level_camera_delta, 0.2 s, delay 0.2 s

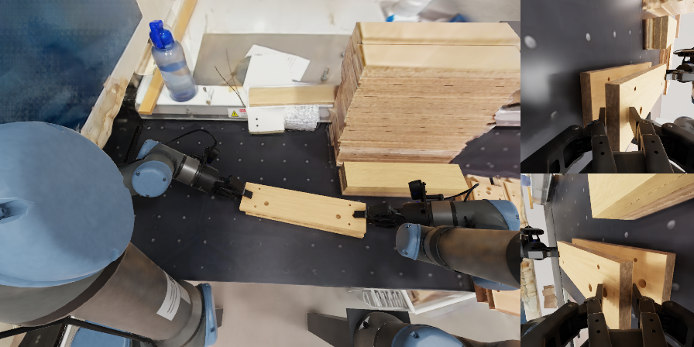R 285 678 227, -83 53 18, 52 85 -10, 35. L -54 681 299, 83 53 -18, 51 -85 -11, 31. Camera 742, -1 87 49, 100 1 0

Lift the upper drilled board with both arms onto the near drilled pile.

R517498498500500500465 L517498497500500500469
